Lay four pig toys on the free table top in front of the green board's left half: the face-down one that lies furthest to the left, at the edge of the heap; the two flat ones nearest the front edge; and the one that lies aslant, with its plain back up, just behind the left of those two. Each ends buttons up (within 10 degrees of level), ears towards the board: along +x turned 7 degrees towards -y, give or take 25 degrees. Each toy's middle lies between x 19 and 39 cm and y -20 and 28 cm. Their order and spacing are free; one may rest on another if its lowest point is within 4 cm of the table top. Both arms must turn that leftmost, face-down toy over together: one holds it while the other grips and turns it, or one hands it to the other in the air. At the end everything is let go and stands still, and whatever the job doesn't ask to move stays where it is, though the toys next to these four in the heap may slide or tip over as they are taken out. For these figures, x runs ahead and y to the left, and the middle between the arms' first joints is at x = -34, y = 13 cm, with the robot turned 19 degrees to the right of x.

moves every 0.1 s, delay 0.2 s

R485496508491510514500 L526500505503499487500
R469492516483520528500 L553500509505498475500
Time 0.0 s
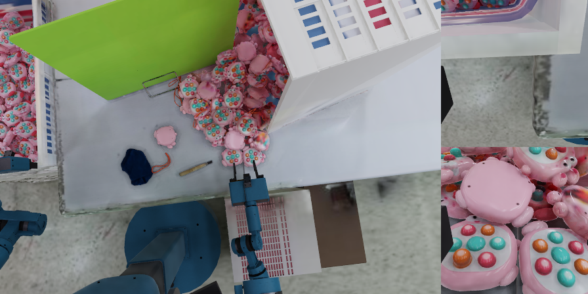C583 R522779266488536592599496514072e541762124 L313764260500600502599500512072e315745212

R459484520483522532493e435528565 L561499510506497472500
R460485520483522532493e438519575 L560499510506497472500
R460487520484524530494 L561500509505498471500
R458487520485526529500 L560500509505497471500e527515482
R455490517486529526500e451490567 L560500507506496473500e525519474
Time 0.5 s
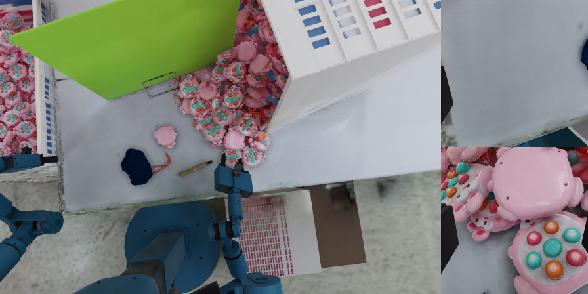C583 R508777273498561579586541471065e516771150 L340762267544589515588454514072e330749210

R456491516486532523500e486492570 L559501505506496474500
R457494515487532519500 L560504501506494475500
R458496514488534516500 L561504499507492476500e540523452
R458497511488536514500e493477568 L561505495507491478500e540522442
R458498512487536513500e495471570 L560510491506489480500
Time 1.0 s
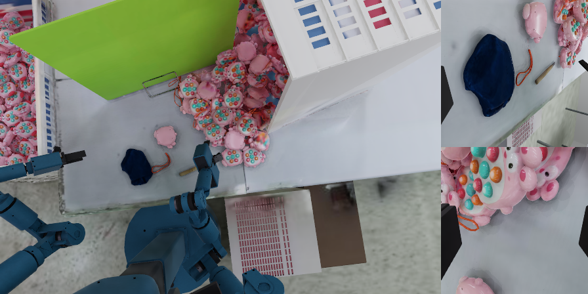C583 R485775280508582557526553419063e493765186 L372761272579552533551415511072e349758194

R458497512488536512500 L562509488506489480500
R458498510488536513500 L560509488507487481500e507520416
R459498510487536513500e495460553 L560511485506487482500e504512420
R459498510487536513500e497458549 L562512483506488482500
R460498511487536513500 L538509488503494490500
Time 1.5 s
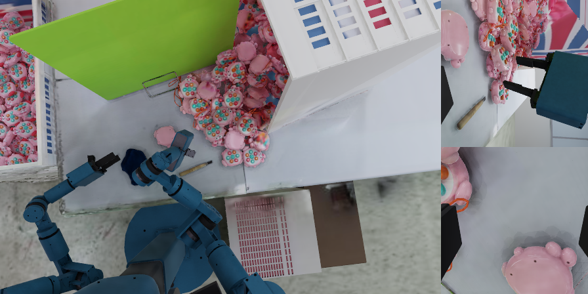C583 R462777284513596523450527417063e488749218 L403762270580512559512401503072e361769157

R460498510486536512500 L512507493e483506492
R477497505493520507500 L503502499e480507500
R496496502500503501500 L504503497
L503501499
L503501499
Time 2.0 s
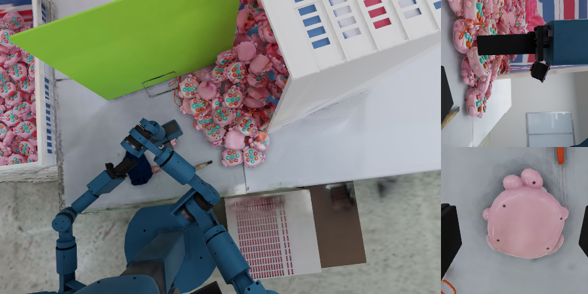C583 R445777288500600500412500453063e486733234 L414765267575499566500400500072e360771142

L502501499
hold
hold
hold
hold
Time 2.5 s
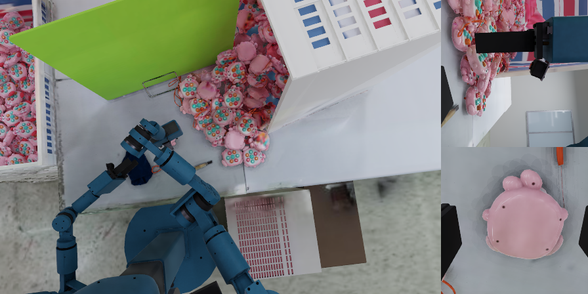C583 R445777288500600500412500453063e487734234 L415764266576499565500400499072e360771142

R500518496
R500536493
R501540493
R501537495499499499500e514511497
R500531497e515506502
R504525501
R502518500
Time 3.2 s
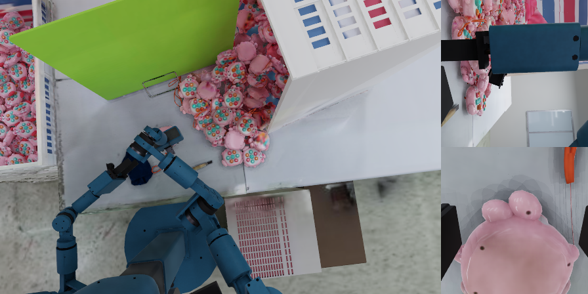C583 R444793285500600500412500452063e490739230 L415764266576499565500400499072e360771142

R500512499
R500505500500500500460e508500504
R500501500500500500460e508499505
R502500501500500500460
R500500500500500500461
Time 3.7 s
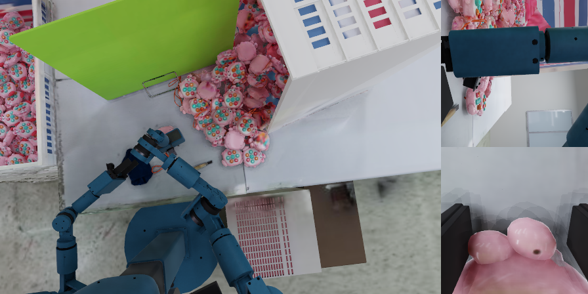C583 R445801285501600499412500452045e493741230 L415764266576499565500400499072e360771142

R500500500500500500461
R500500500500500500461
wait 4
R500483500 L502500501
R500466500 L503500502
R500459501500496500490 L503499503e481506504
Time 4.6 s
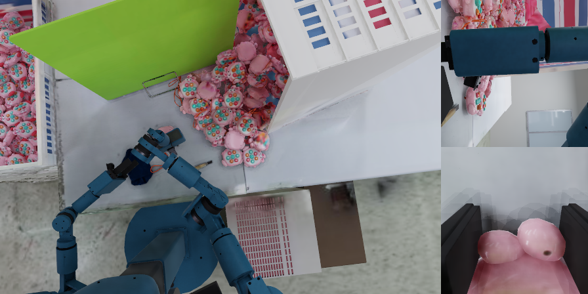C583 R445800285501600499412500452040e494740231 L415765266576500565500400500072e359771142

R500457500500493501490e506484517 L504499503e474507505
R501461499501481501490e511483519 L505501501
R505466500501470500490 L504500503
R504473498500466500490 L503500503e482504507
R505479498501463500490 L503500503e475505507
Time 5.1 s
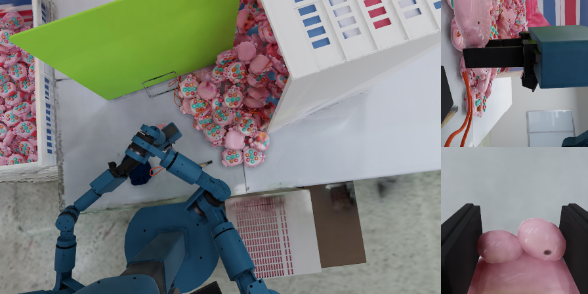C583 R445779284500600499425499434039e496733238 L417765268576500565500400499072e353773143

R508483496501462500490 L505501501
R510485493500463499490 L504501502
R506492496500480499490 L502500501e488502505
R502498501501497500490 Le487502504
hold
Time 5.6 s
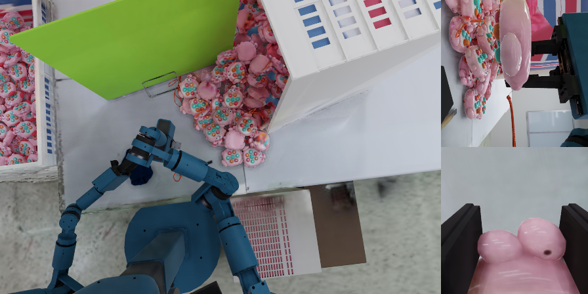C583 R449769281501600500483500401039e501728244 L419764269576499565500400500072e348774146

hold
hold
hold
hold
L512502510
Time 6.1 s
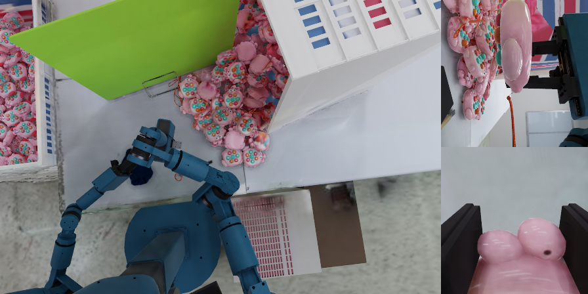C583 R449768281501600500485500401039e502728244 L419764269576499565500400499072e346774148

L525503520
L529501522e504498529
L528501521e498498530
L520501515
L513499511
L506498506500500500460e495499510
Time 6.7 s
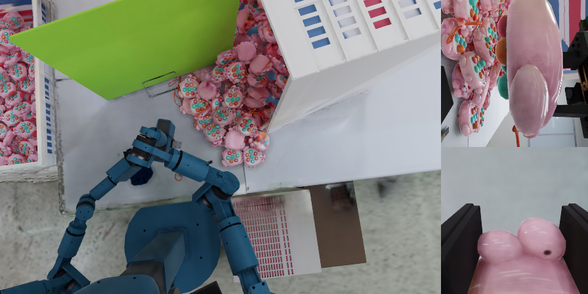C583 R449768281501600500485500401039e502728244 L431766279576500565500400500072e348773158

L501499501499501500460e492501505
L500500499500501500460
L500500500501500500460
L500500500500500500468
L500500500500500500468
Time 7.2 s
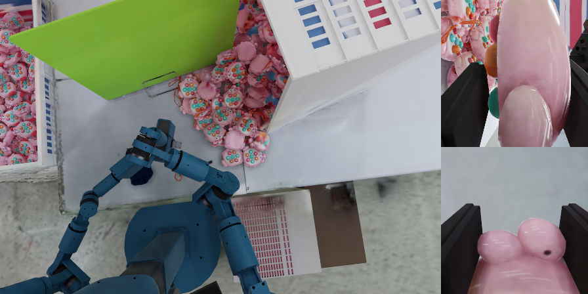C583 R449768281501600500485500401039e502728244 L434766281576500565500400500032e348773162

L500500500500500500468
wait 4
R500500500500500500521
R500500499500500500521
R499500500500500500516
hold
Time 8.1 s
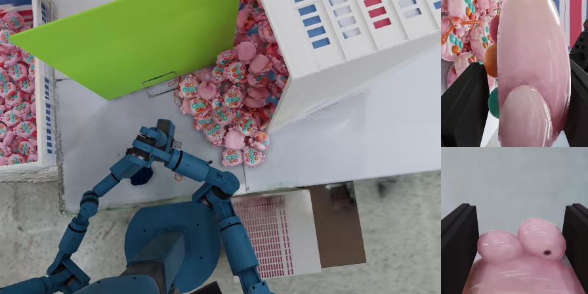C583 R449768282501600500485501401043e502728244 L434766281576500565500400500032e348773162

hold
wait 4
R508483501
R516465503
R533475503500499500500
R549491501500498499500 Le487501505
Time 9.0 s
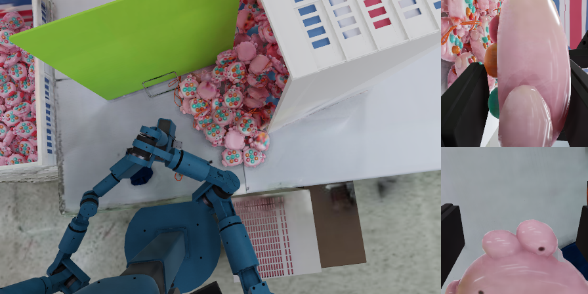C583 R451763282501600500485500401060e504728245 L434766281576500565500400500032e347773162

R557502498500498498500 L487498505515500518490e473501513
R559507497500498498500 L474497511531501536490
R560509497500498498495 L469494514534501539490
R560510496500498498495e539519488 L468494514534501539490
R559513495499498498500e539519485 L468495514534502538490
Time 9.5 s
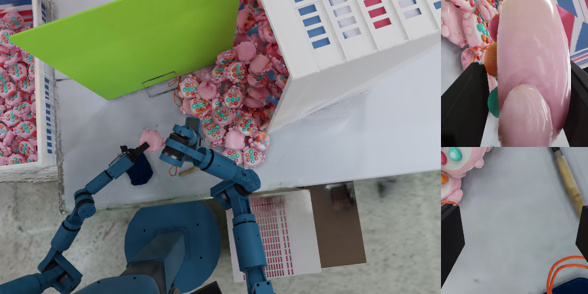C583 R479760281504600501489501401058e522731246 L426765284575507566534410471032e337773167

R557516493499498499500 L468496514533503539490
R557520491500498498500 L468499514532505539490e456488523
R558522490 L467502514531507539490
R556523489499499498500 L465506515529509541490
R556523489499498498500 L465509515527511542490
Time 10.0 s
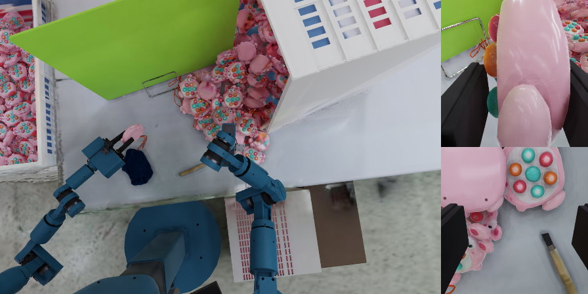C583 R510769277507600500494501400055e545740237 L409764292569520570572489432032e316768178

R557523488499498498500 L463513516526513543490
R556523488500498498500 L462516516524514544490
R532513493 L461517516522514543490
R509504497 L462518516521514543490e476470519
L467522514518511536490e490488507
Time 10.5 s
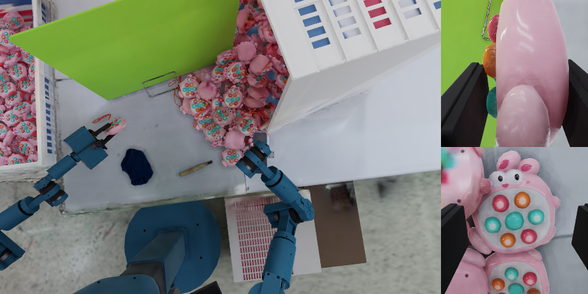C583 R538780272510599500498500400055e568744223 L389771301560540570527572436032e290751195

L474526510515509529490
L486531505508506516490
L497534500502502503490
L500526498e516524482
L501517498e514520485
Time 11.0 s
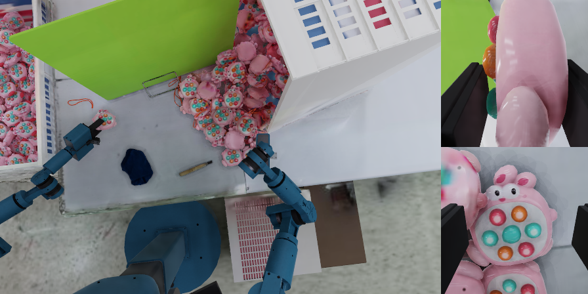C583 R539781272510599500498500400055e570744221 L375785308546550573474587458032e285744199

L501508498
L502501498
hold
hold
R517513496 L501500499500500500514
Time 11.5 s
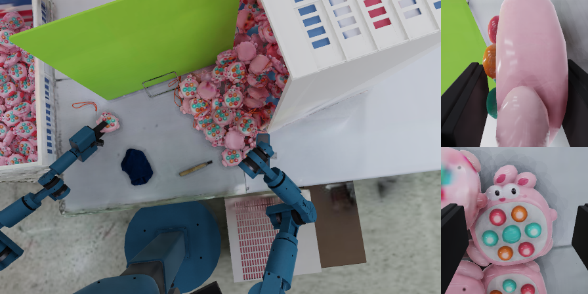C583 R539781272510599500498500400055e570744221 L375792307546550573473586458032e290751194

R535527493499499499500 L501500499500500500512
R532533492 L500500499500501499519
R521534495 L500500500500500500509e505507494
R509532497 Le509510493
R501529499
R494516504 L493499488
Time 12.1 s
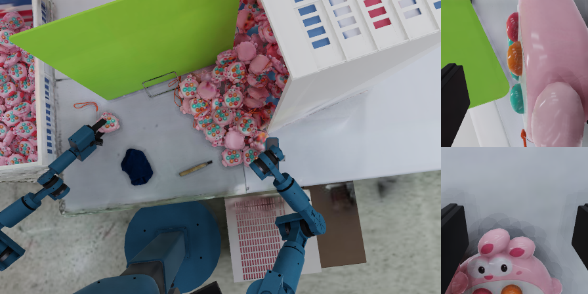C583 R551795270511599500499500400055e578746211 L375791307546550574473587458054e290752193

R490505506 L486498478
R487501504e487506505 L485489477
R485500501e487507503 L486480479e486503479
R491500502500500500490 L492469482497497492500e493505481
R498500503500500500490 L498459484494494484500
